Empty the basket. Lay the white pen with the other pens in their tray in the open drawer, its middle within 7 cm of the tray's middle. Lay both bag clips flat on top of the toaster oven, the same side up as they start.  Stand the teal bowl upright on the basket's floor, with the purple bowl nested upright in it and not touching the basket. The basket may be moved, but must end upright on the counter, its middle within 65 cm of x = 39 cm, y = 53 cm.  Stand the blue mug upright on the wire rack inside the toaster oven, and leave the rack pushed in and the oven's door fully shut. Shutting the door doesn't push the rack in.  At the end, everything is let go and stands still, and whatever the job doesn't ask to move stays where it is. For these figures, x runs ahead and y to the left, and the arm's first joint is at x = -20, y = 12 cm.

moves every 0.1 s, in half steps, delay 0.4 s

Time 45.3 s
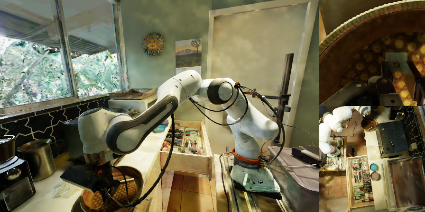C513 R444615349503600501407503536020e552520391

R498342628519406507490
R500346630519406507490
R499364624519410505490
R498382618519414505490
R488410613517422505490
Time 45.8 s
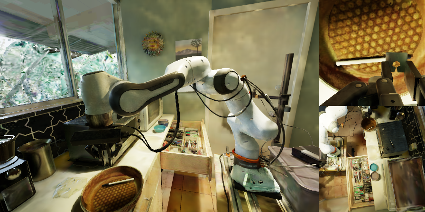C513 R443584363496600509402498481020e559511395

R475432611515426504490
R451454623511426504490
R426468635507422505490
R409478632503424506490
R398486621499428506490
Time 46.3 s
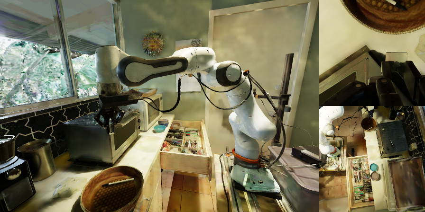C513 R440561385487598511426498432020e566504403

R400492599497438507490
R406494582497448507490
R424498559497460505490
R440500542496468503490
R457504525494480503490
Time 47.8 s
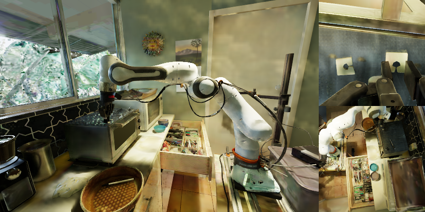C513 R421563422482598503489501401020e551520416

R491496506
R494498503
hold
hold
hold
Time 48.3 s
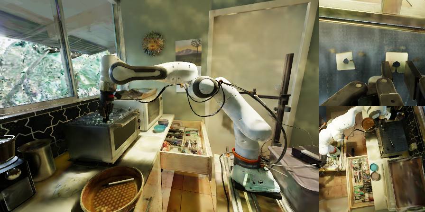C513 R420562422480598502489499401020e551520416

hold
R501500504
hold
hold
hold
hold
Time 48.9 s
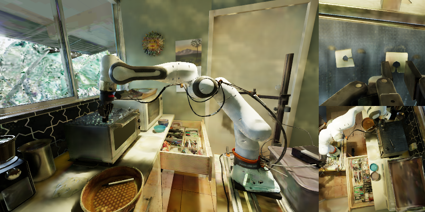C513 R419562422479598501489499401020e551520417

R502500498500502500514
R502500498500502500512
R502500500500502500512
R502498500500502500506
hold
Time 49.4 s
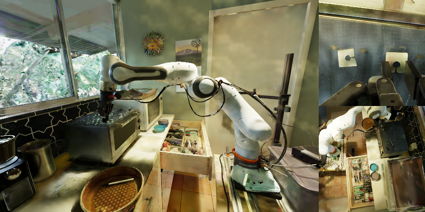C513 R419562422479598502489500401020e551520417

hold
hold
hold
hold
hold
R506482499
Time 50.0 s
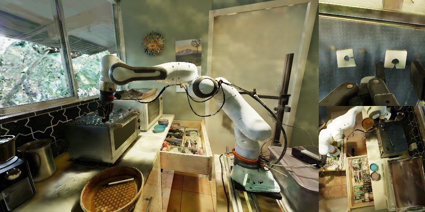C513 R419562422479598502489500401032e551520417

R510466498
R520464485500506498500
R530466471500512498500
R549480442499524496500
R568492416501534494500
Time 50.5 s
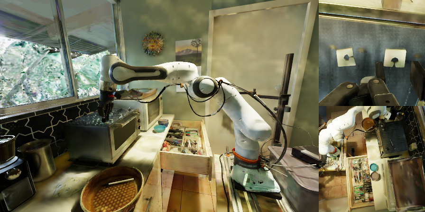C513 R419561422479598502489500401032e551519416

R584500392501544496500
R594502380504552497500
R594510390504552497500
R588518405504552497500
R570528432502544500500
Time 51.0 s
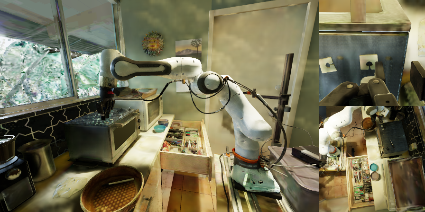C513 R424556413479598504476498403032e556513413

R553536453502538500500
R535544468501512496500
R527546476501488494500
R518564473498458488500
R515582465498434484500
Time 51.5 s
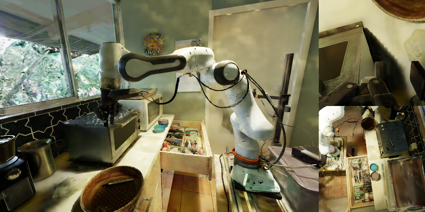C513 R437557390482598510448499415032e567503406

R510606460495418479500
R501624457490412477500
R494626460488416478500
R488622465486422478500
R487604470487432482500
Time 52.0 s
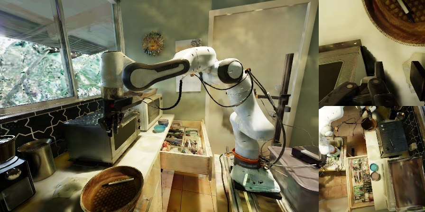C513 R442568385486598511461505408032e568502405

R485586472485440484500
R484578474486458490500
R484576478489474494500
R485578480489486496500
R487580484489492498500
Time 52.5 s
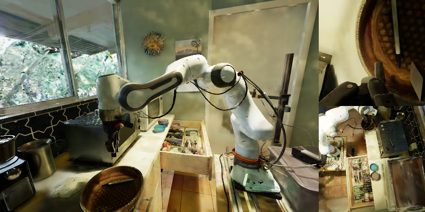C513 R444590380496600506508506401032e562507406

R490568487491494497500
R491554491494494499500
R491532495494496499500
R489516498494496501500
R490506500496496501500
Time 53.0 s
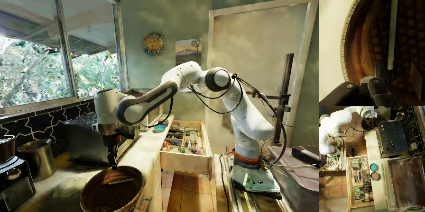C513 R443605378500600503521503402032e557512406

R489502498496496501500
R491502497496496501500
R491502497496496501500
R491502497
R493502497
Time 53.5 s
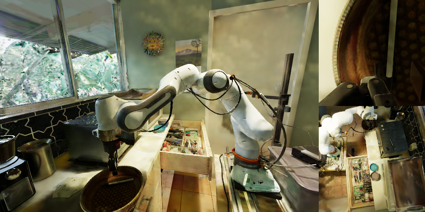C513 R443610378500600502521502402032e556513407

R495502495
R495502495
R497500494
R497498494
R497498496
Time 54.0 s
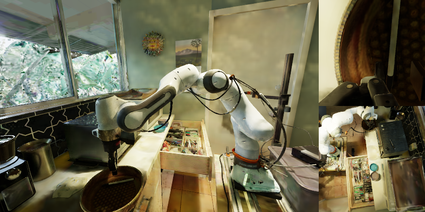C513 R442610378499600501523501403032e555513407

R497498496
hold
hold
hold
hold
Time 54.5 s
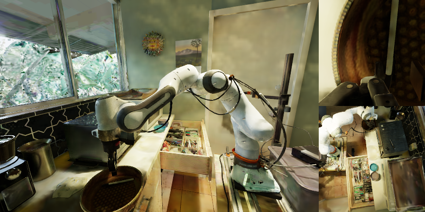C513 R442610377499600500523501403032e555514407

hold
R506518499500504498500
R508538499500506498500
R508550499502508498500
R508556499502510500500
R506550501502510502500
R505544503502508502500
R505538505505506503500
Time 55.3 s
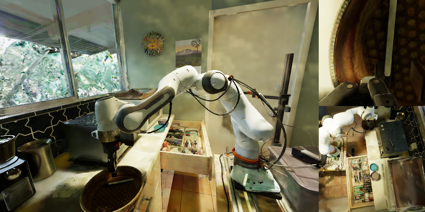C513 R442612377500600499523499403032e554515407

R505534507505506503500
R506532509505506503500
R506532509507504503500
R504524510507504503500
R504516510507504505500
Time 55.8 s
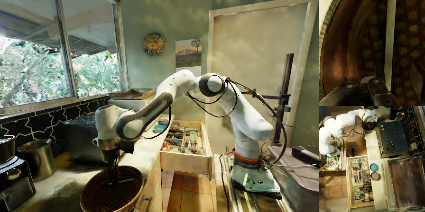C513 R442621376502600498520497402032e552518408

R504508510507504505500
R504504512507504505500
R506502511507504505500
R506504511507504503500
R508502511507502503500
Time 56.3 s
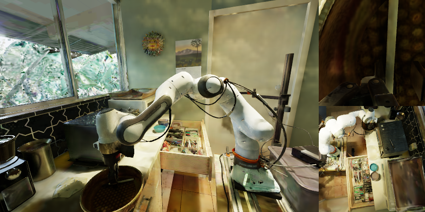C513 R442625375502600497520497402032e550519408

R507498509507502503500
R507498509506500501500
R507498507504500499468
R505498503502500500468
R500498502500500500470
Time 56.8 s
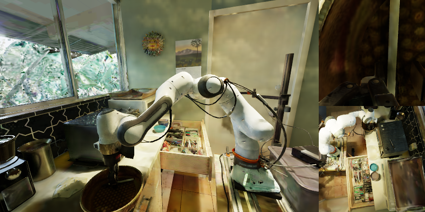C513 R442626376501600498518498402032e551519407

R500500500500500500480
R498498498500500500489
R498498498500500500493
R498498498500500500493
R498500498500500500493
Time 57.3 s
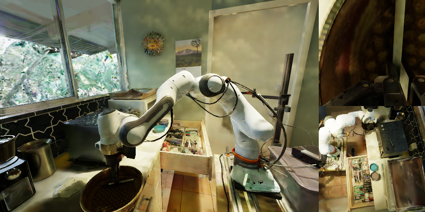C513 R443626377500600500518500402009e552518407

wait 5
R498478498
R498456498
R498422498
R502398500
R511386504
R518384509497500494493
R525406516495504493493
R530430522493510493493
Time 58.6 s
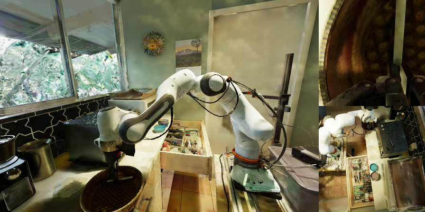C513 R442620377498600501518501402007e553516407

R538452536491530493493
R544466548491548493493
R562480573493568493493
R577488593493578493493
R590494611493590495493
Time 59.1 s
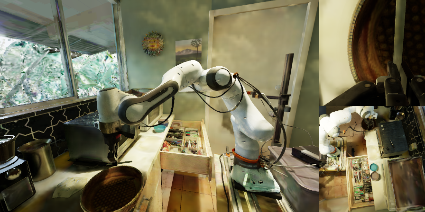C513 R442601381497600503514504401007e559510407

R596498622493596497493
R599500624494600499493
R599502624494600501493
R598502620492600501493
R596502619492602503493
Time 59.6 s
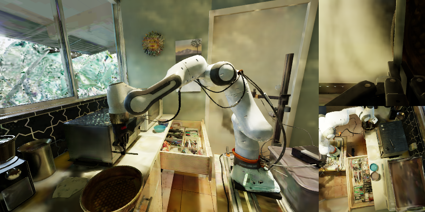C513 R450597398499600503470503405007e567503410

R595504617492602503493
R595506613494602503493
R594508607494600503493
R591508603493598505493
R583510590493590505493
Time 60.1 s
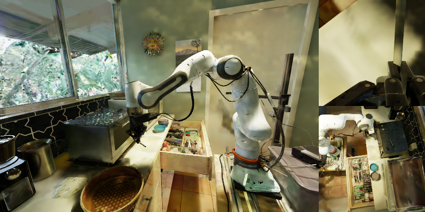C513 R465597425501600503419503442007e579496413

R578510581493584505493
R572512572495564505493
R569512568495546505493
R582516582492526503493
R595518600492514503493
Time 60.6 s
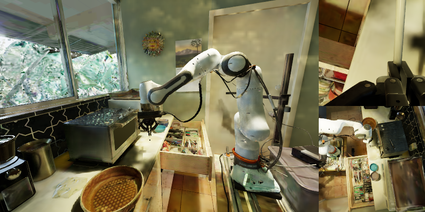C513 R481598448502600503400502500007e589492416

R611522616492506503493
R621526625493500505493
R625530624493498505493
R627532622495498505493
R626532618495496505493
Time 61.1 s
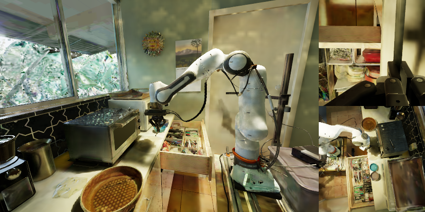C513 R496600467502600503403501525007e595490417

R624534616495496505493
R624534618495496505493
R620534621495496505493
R619538625495496505493
R615542628495496505493
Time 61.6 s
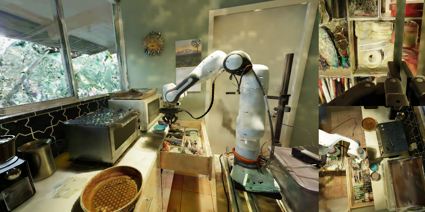C513 R520605494502600503404502527007e601490421

R610550630497496505493
R604556633496496503493
R591574627496496503493
R580590619496496503493
R563620605496494503493
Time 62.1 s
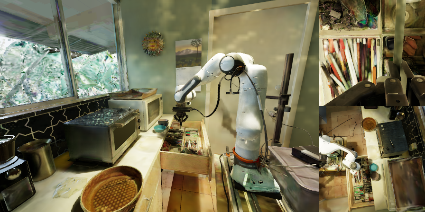C513 R546610517501600502404501527007e602491426

R553644595
R536664573
R521674557
R504664540
R493650530
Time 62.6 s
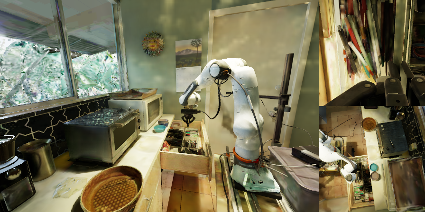C513 R565622537500600501404500527007e596496438

R487622522
R487600518
R487576518
R488562516499500506493
R490552514499500506493
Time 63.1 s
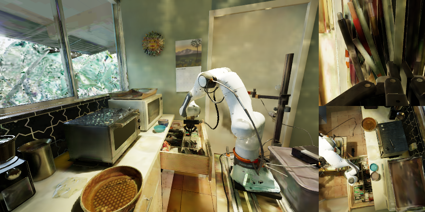C513 R571650543502600501403502526007e586508454

R490548512499498506493
R489538510499498506493
R491530509499498506493
R491522509499500506493
R491518509499500506493
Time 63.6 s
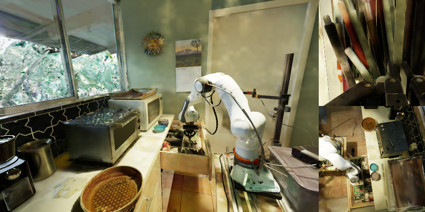C513 R571661544503600501403503526007e583515460

R491516507499500506493
R491516507497500507493
R493516507499498506493
R497512505
R498508502
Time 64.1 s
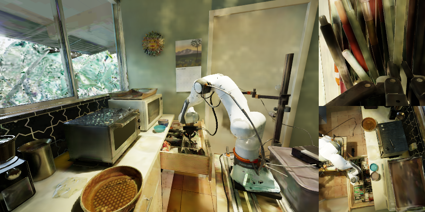C513 R570663545503600501403503526007e582517461

hold
hold
R498496498
R500496498
R502496498
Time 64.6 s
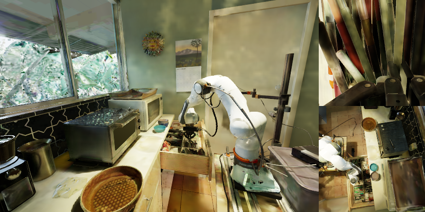C513 R570666546500600501403500525007e583519463

R502496498
R502496498
R502496498
R502496498
R502496498
R502496498
R502496498
R502496498
R502498498
R501498496
R501498496
R501500496498500498517
R501500496498500498517
R503500495498500498516
R503500495498500498508
R501500496
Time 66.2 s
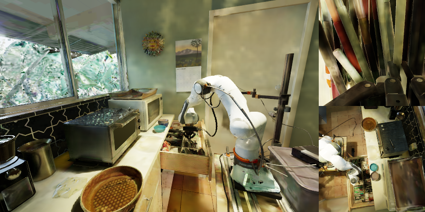C513 R569665546500600501403500525007e583519463

R501500496
hold
hold
hold
hold
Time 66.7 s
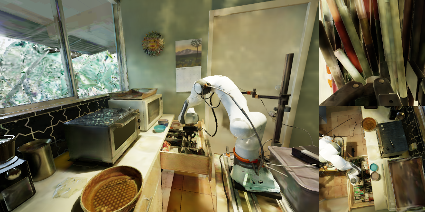C513 R569665546500600501403500525024e583519463

hold
hold
R498474502500500500510
R498452502500500500510
R500420502502500500508
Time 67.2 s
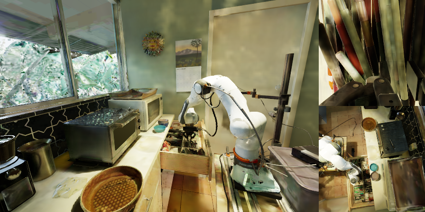C513 R570665545500600500403500525024e582518463

R500400500
R497388496502502502500
R495384493501504504500
R489364494501506508500
R487344494504506510500
R479328493504506512500
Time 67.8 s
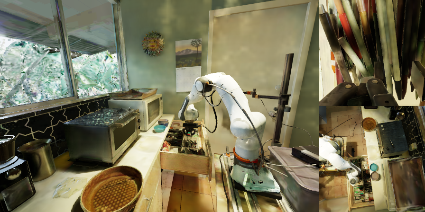C513 R569655547500600501403500524034e584513459

R470318491504506514500
R452334481504506514500
R437352473506508513500
R411388463506508511500
R391418452506508511500
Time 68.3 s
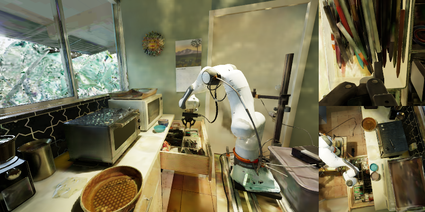C513 R566628548494600502404494527034e592502448

R367454438506508511500
R349480427506506511500
R344498425506506511500
R346508433508508513500
R364512445510508513500
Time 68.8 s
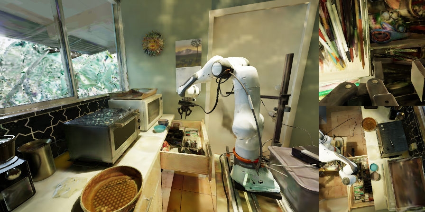C513 R554603543485599505406484531034e599494435

R379512454510508513500
R404522471508508511500
R421534484506508509500
R443542501505506507500
R457548513505506507500
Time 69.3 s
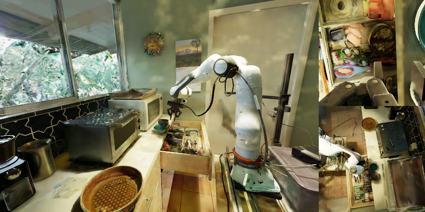C513 R524601527479598506408478533034e597493430

R471538519505504505500
R477526518505504505500
R478516516505504505500
R478508516503504508500
R478506514503502508500
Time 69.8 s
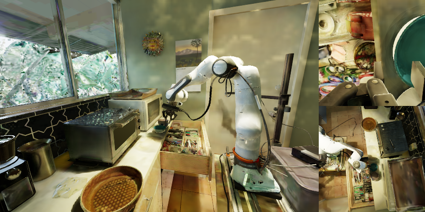C513 R514605522477597508409476534034e594493430

R478506514503502506500
R482508513
R488508512
R494506511
R497500509
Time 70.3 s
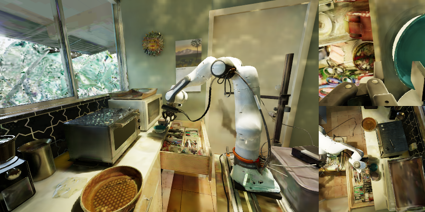C513 R513607523476597509410474536034e592494431

R499498506
R498496502
hold
hold
R501500496
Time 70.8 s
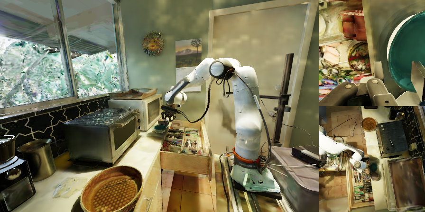C513 R511608524475596510411473536034e591495432

R504500497
R504500497
R504500497
R504500497
R501500496
R501500496
R501500496
R501500496
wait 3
R496516503
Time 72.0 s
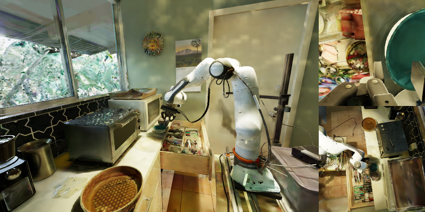C513 R511608524475596510410473535034e591495432

R493532505
R487550508
R484564513
R480562517
R477558522507502503500
R479546522507502503500
R481536521507502503500
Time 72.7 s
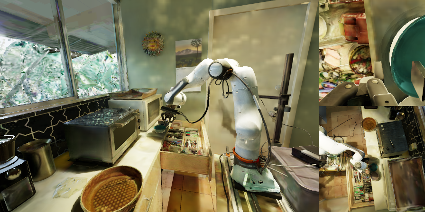C513 R511611523475597508410474536034e589496433

R485522521507500503500
R489510520507500503500
R491504520507500503500
R493500517507500503500
R492500515507502503500
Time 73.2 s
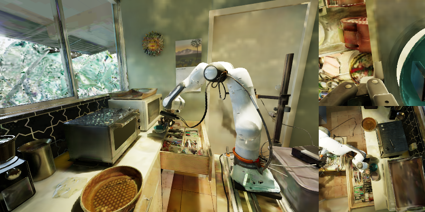C513 R509621523476597507410475536034e585499437

R492502515507502503500
R494504511
R497504507
R499504504
hold
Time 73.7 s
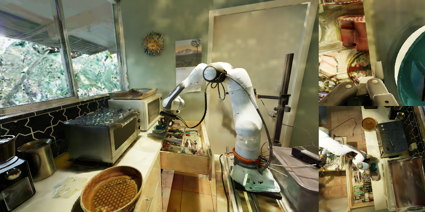C513 R508621525475596509410474535034e584500437

hold
hold
hold
hold
hold
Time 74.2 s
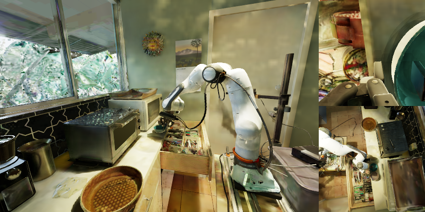C513 R507622526474596511411472535034e583500438

hold
R500498498500500500466
R500498498500500500466
R500498498500500500468
R500498498500500500478
R502498498500500500488
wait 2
